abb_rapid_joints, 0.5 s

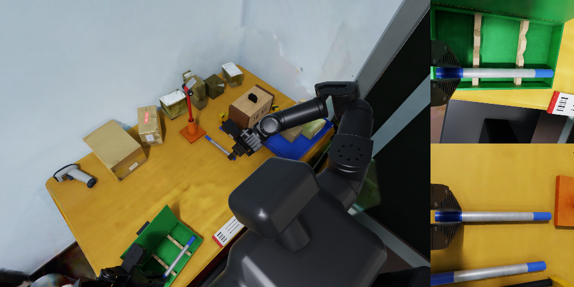R joints -76 -73 104 -120 -119 23 -48, 403 -281 20, 34 2 -94, 6 -100 0, 16. L joints -104 99 -129 -136 28 42 -56, 207 276 47, -17 -38 -91, -95 -19 25, 16. Camera 21 188 1002, 41 -38 -83, -68 -73 0
T_ROB_R: MoveAbsJ [-76.2,-73.1,104.3,-119.7,-119.4,22.6,-48.2], vmax, fine, tool0;
T_ROB_R: g_MoveTo 16.0;
T_ROB_L: MoveAbsJ [-103.9,98.6,-128.8,-136.4,27.7,42.4,-55.8], vmax, fine, tool0;
T_ROB_L: g_MoveTo 16.0;

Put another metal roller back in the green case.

T_ROB_R: g_MoveTo 0.0;
T_ROB_L: MoveAbsJ [-103.2,97.5,-130.2,-135.3,27.7,40.8,-54.0], vmax, fine, tool0;
T_ROB_L: g_MoveTo 0.0;
